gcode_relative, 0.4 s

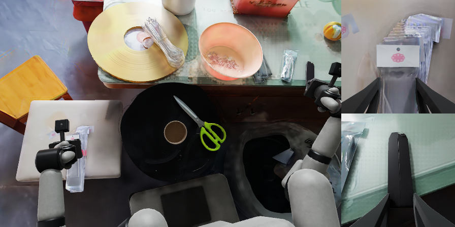R 427 -551 17, 67 -39 -64, -50 -86 0, 29. L 404 407 -151, 38 -1 -93, -5 -100 -1, 42. Camera 150 173 719, 34 -18 -92, -22 -97 11

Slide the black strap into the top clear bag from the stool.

T1 G91 G1 X4.8 Y6.6 Z39.4 A-7.1 B-5.1 C3.8 S15.6
T2 G91 G1 X1.9 Y-5.0 Z43.7 A-5.8 B-3.4 C1.1 S30.4
